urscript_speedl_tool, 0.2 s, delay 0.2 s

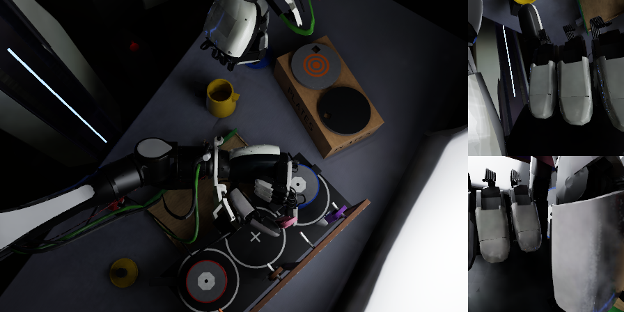R 84 653 70, 39 61 -69, -87 0 -49, 15, tips 45 91 67, 47 51 72, 22 74 7, 36 73 -8, 46 74 -26. L 30 631 409, -16 85 50, -56 33 -75, 35, tips 47 -99 66, 47 -37 70, 24 -71 8, 36 -69 -6, 50 -67 -21. Camera 833, 0 96 28, 100 0 0

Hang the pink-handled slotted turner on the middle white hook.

speedl(in_tool([-0.002, 0.001, 0.003, 0.00, 0.00, 0.00]), a=5) # right
rq_move(255) # right
set_thumb([0.000, 0.000, 0.000]) # right
set_index([0.000, 0.000, 0.000]) # right
set_middle([0.000, 0.000, 0.000]) # right
set_ring([0.000, 0.000, 0.000]) # right
set_little([0.000, 0.000, 0.000]) # right
speedl(in_tool([0.002, -0.001, 0.000, 0.00, 0.00, 0.00]), a=5) # left
rq_move(147) # left
set_thumb([0.000, 0.000, 0.000]) # left
set_index([0.000, 0.000, 0.000]) # left
set_middle([0.000, 0.000, 0.000]) # left
set_ring([0.000, 0.000, 0.000]) # left
set_little([0.000, 0.000, 0.000]) # left
